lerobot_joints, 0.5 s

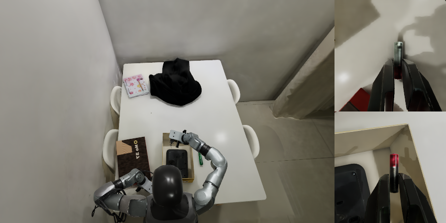R joints -94 -52 71 11 51 37 34, 379 -47 124, 37 51 -78, 92 -31 23, 9. L joints -37 79 -56 -35 -4 8 -64, 110 105 14, -32 -39 -86, -78 63 1, 9. Camera -94 23 1164, 54 -3 -84, -4 -100 1
{"right_j1.pos": -94.0, "right_j2.pos": -51.9, "right_j3.pos": 71.3, "right_j4.pos": 10.6, "right_j5.pos": 50.9, "right_j6.pos": 37.1, "right_j7.pos": 34.4, "right_grip.pos": 11, "left_j1.pos": -37.5, "left_j2.pos": 78.7, "left_j3.pos": -56.1, "left_j4.pos": -35.2, "left_j5.pos": -4.0, "left_j6.pos": 8.0, "left_j7.pos": -63.9, "left_grip.pos": 11}

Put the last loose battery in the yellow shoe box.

{"right_j1.pos": -84.5, "right_j2.pos": -44.3, "right_j3.pos": 70.8, "right_j4.pos": 15.7, "right_j5.pos": 42.7, "right_j6.pos": 31.7, "right_j7.pos": 30.1, "right_grip.pos": 0, "left_j1.pos": -37.5, "left_j2.pos": 78.7, "left_j3.pos": -56.1, "left_j4.pos": -35.2, "left_j5.pos": -4.0, "left_j6.pos": 8.0, "left_j7.pos": -63.9, "left_grip.pos": 0}
